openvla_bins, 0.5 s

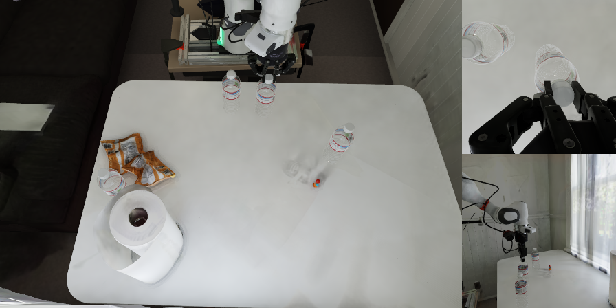R 115 -233 905, 1 42 91, 100 -4 1, 28. Camera 924, 0 -45 -89

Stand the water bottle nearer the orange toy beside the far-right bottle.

130 134 150 127 127 128 0
